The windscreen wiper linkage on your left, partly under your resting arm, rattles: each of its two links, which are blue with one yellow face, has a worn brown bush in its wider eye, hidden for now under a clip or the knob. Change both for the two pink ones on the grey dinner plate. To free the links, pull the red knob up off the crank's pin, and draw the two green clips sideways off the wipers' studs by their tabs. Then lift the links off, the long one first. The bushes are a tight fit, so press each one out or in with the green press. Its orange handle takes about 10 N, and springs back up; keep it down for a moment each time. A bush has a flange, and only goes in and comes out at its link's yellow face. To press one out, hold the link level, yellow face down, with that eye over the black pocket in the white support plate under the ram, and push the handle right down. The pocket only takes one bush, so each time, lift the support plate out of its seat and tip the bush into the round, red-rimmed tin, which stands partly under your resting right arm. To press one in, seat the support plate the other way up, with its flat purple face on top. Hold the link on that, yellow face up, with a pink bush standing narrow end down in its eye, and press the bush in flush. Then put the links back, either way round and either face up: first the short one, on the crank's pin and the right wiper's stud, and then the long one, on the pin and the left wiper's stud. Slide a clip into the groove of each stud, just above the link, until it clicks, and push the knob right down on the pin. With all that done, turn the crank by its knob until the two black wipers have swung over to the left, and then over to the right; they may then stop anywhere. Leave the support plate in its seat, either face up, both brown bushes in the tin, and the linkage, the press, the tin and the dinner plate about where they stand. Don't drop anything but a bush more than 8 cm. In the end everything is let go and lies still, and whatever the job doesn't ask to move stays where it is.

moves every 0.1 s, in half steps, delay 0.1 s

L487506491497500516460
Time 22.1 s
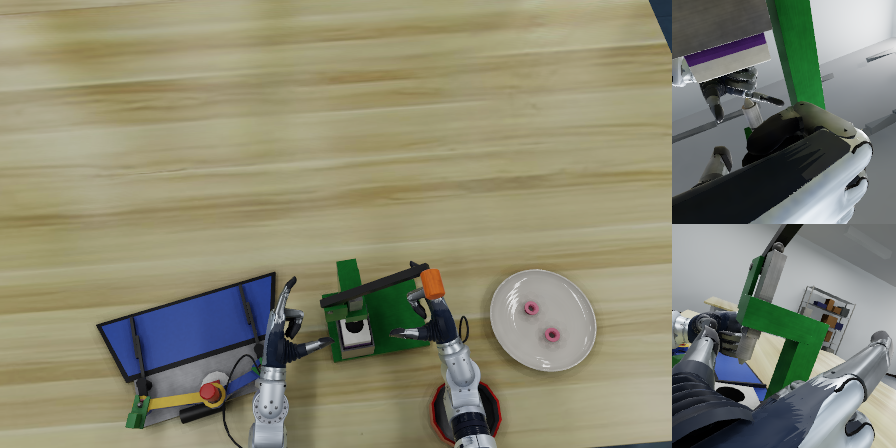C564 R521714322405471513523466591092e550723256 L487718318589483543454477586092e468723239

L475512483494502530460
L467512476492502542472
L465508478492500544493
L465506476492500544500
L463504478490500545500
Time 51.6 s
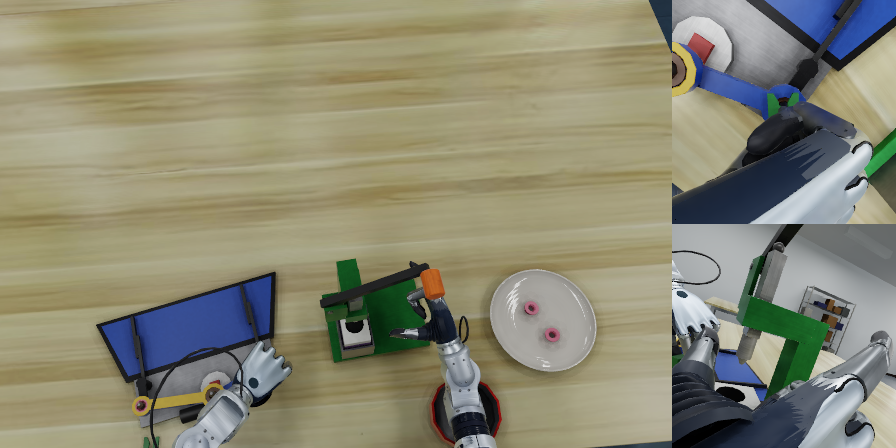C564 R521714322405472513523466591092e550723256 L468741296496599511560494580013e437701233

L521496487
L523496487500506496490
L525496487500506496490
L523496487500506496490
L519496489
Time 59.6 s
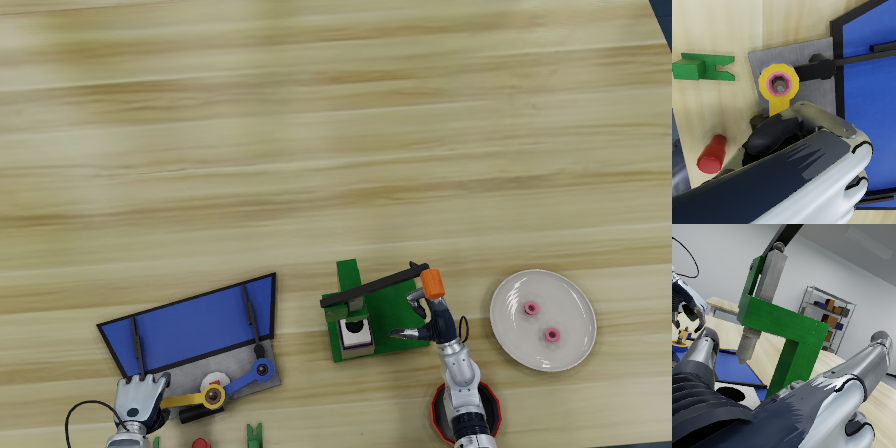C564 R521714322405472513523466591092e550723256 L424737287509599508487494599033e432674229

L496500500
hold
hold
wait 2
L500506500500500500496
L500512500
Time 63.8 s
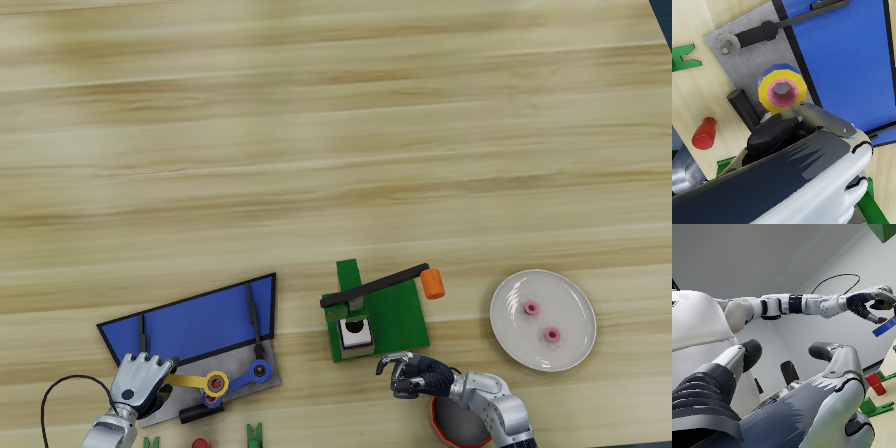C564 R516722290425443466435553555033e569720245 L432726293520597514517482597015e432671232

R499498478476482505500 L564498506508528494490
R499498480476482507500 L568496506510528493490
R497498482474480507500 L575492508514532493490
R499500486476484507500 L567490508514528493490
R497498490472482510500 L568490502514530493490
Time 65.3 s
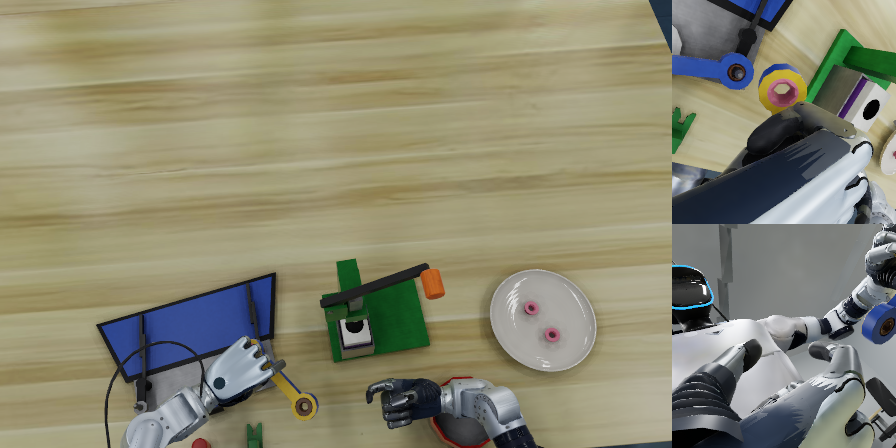C564 R514721284441426469420556519033e569720249 L474720294542589519571455555015e432685237

L581480479518546493490
L579480480518546493490
L577480478518546493490
L577478480516546493490
L575476480516546493490
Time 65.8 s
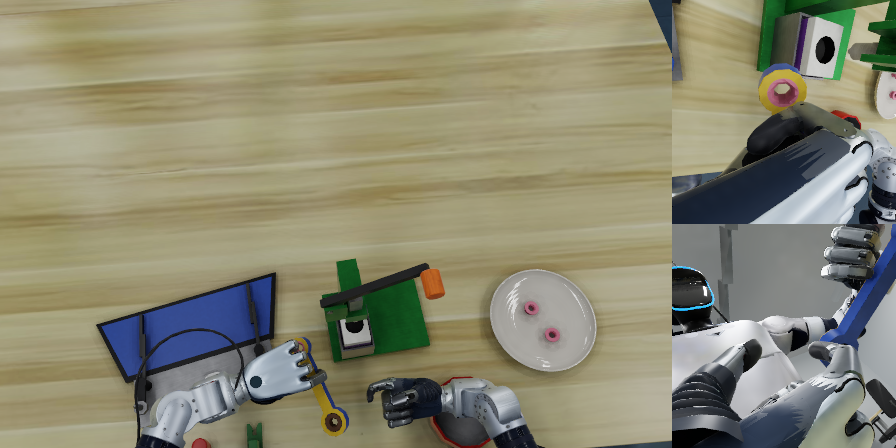C564 R514721284441425470420556519033e569720249 L488717292550585517581448526015e434691244

L549484483510532493490
L541488486508528496490
L541484490510526495490
L548478491512528493490
L530486492506520496490
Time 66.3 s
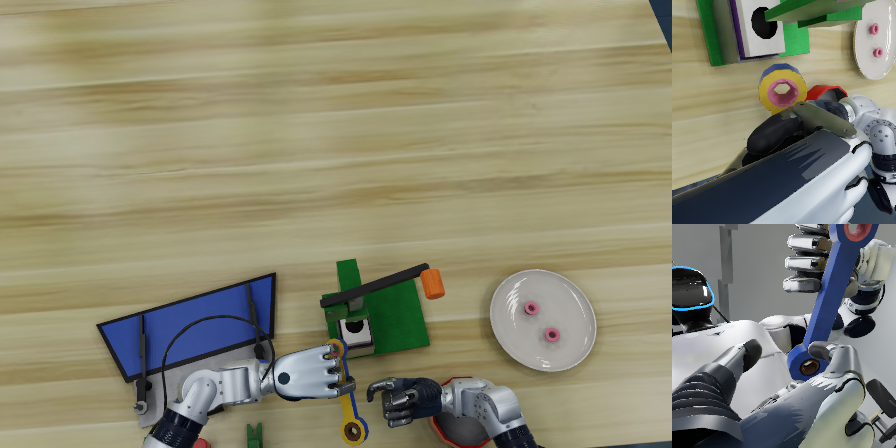C564 R514721284441425470420556519032e569719249 L499713290555583512583445500015e438695253

L526486493506516496490
L526486493506516496490
L528482492506516494490
L526484493506516494490
L524484495506514494490
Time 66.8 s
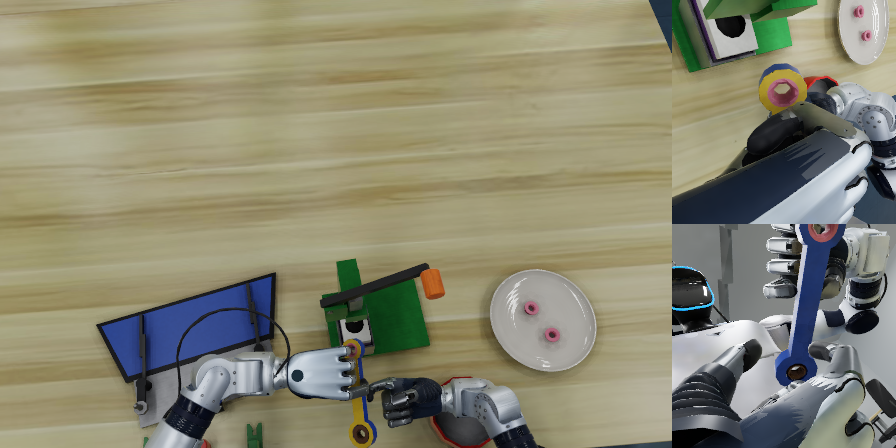C564 R514721284441426470420556519032e569719249 L503712289556582509583444491015e440696257

L524484495506514496490
L522484495506514496490
L518486493504512496490
L514488493502508496490
L510490495502506496490
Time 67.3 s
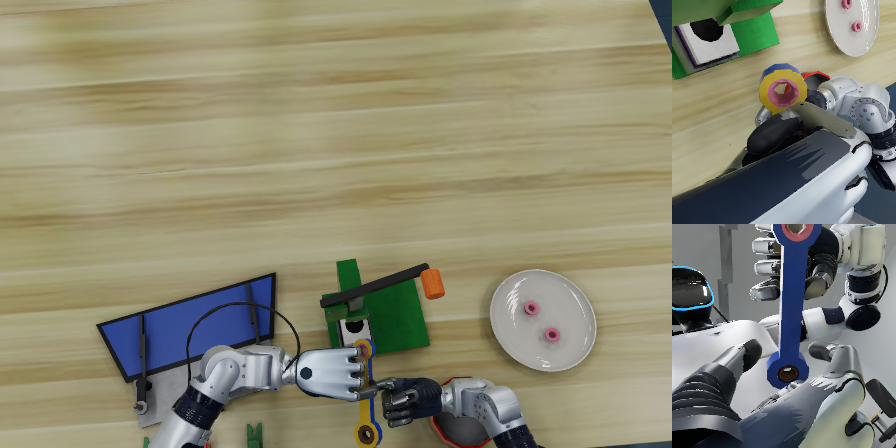C564 R514721284441426470420556519032e569719249 L506711289557582507581444484015e442696260

L510488495502504496490
L508488498502504494490
L508488496502504494490
L508488496502504496490
L504492498
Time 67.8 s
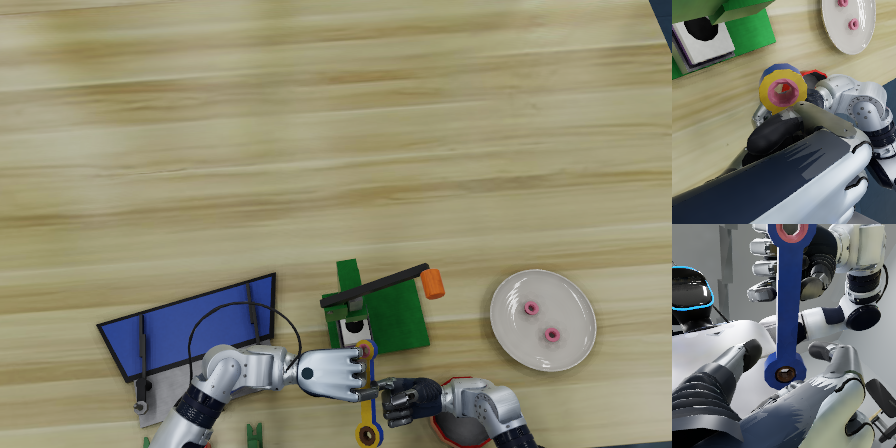C564 R514721284441426470420556519032e569719249 L507711289558581507581443482015e442696260

L504494498
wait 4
R496494498
R492490498504498500500
R492488498
R490488499504496502500
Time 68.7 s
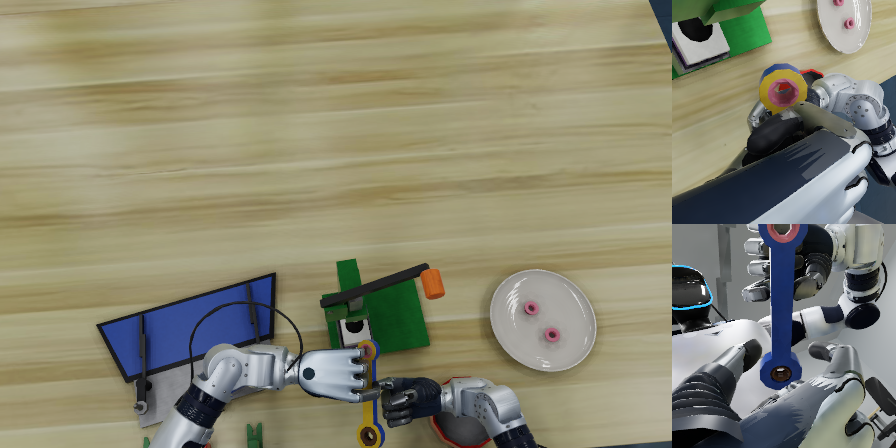C564 R513720284440427468420557520032e569719250 L507710288559580507580443481015e442696261

R488486499504496502500
R488488499
R488488495
R488486493
R488486493
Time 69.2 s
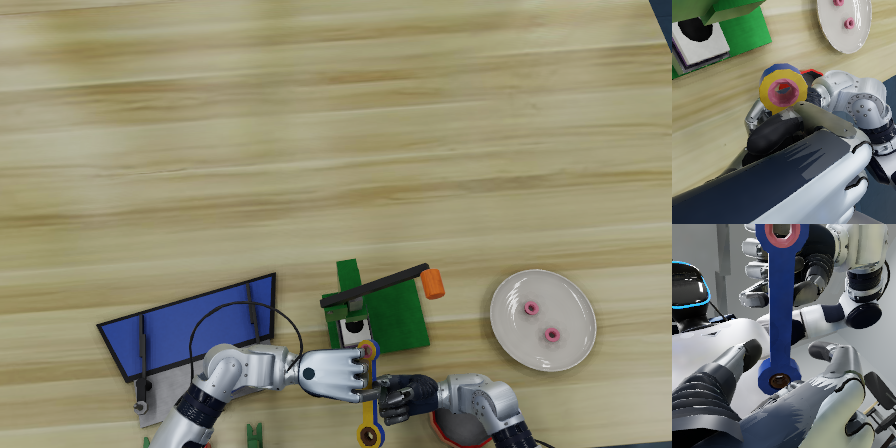C564 R512719284440427466420556520032e568719251 L507710288559580507580443481015e443696261

R490486493
R490486493
R490486493
R490486493
R490486493
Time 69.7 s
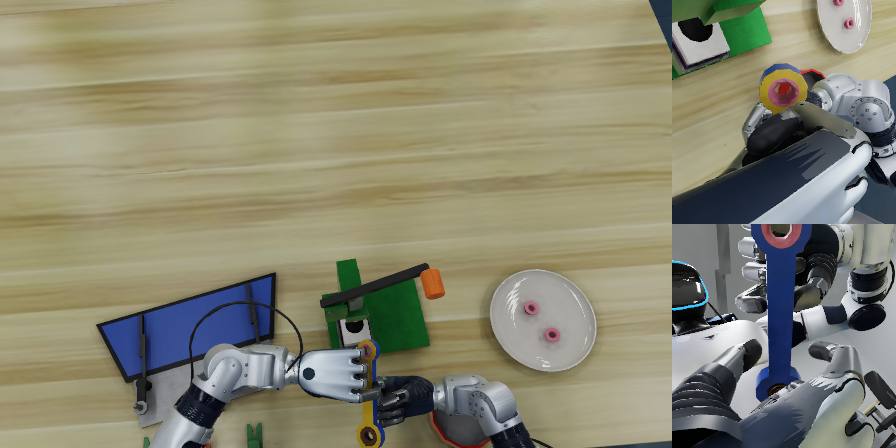C564 R509716283441428465420556520032e568720250 L507710288559580507580443481015e443696261

R492488492
R494492494
R496496496
R498496498
R498496498
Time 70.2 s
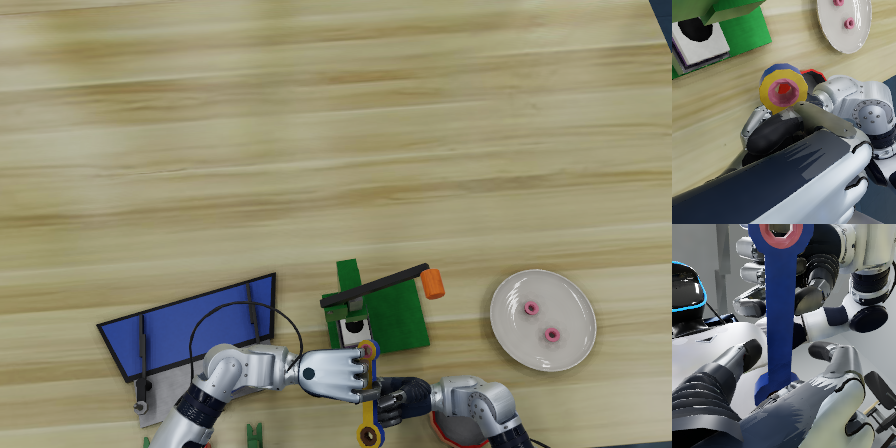C564 R509715283441428465420556520032e567720250 L507710288559580507580443481015e443696261

R498496498
hold
hold
hold
R500500500500500500468
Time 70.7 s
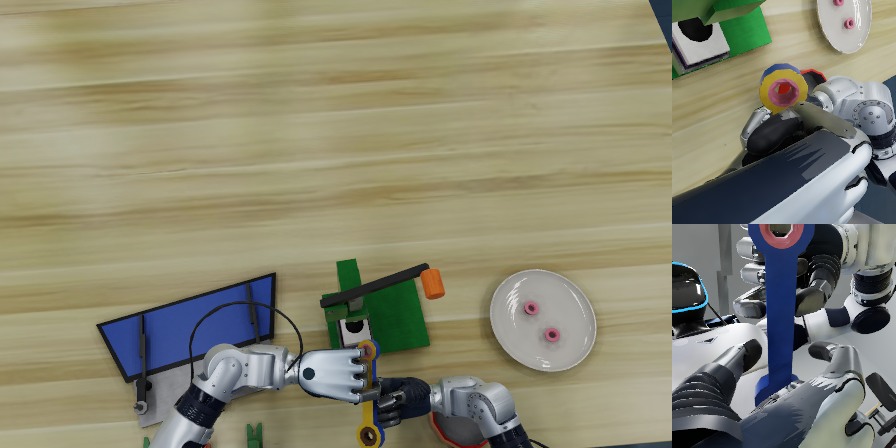C564 R508714282441427465419556519032e567720250 L507710288559580507580443481015e442696261

R500500500500500500468
R500502500500500498487
R500502500500500500487
R500502500500500500487
hold
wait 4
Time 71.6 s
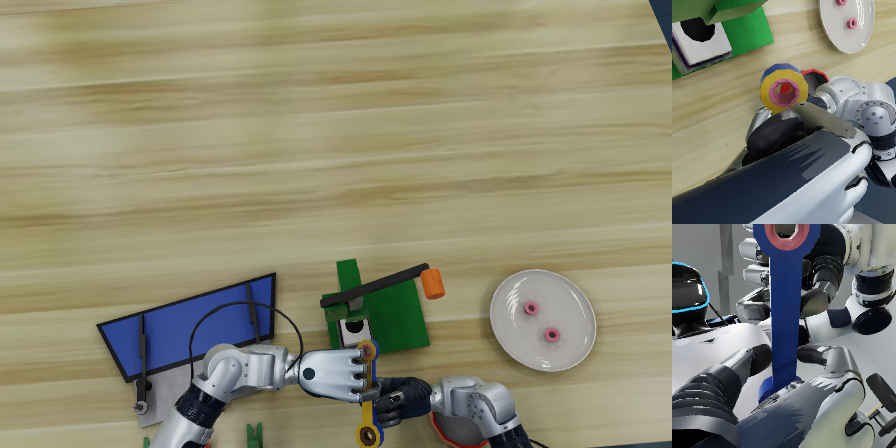C564 R508714282442427465419555519016e567720250 L507710289558581507581444481015e442696261

hold
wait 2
L500498500500500498520
L500500500500500498520
L500500500500500500514
L498508502
